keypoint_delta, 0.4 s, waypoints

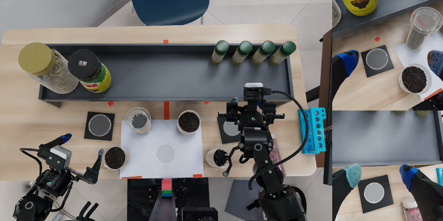R 235 664 169, 20 70 69, 98 -21 -7, 53. L -231 644 41, 37 50 79, 90 1 -43, 94. Camera 848, -1 98 20, 100 1 0

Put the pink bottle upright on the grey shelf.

R560535437507558403513546424 L500500500504500498496500502
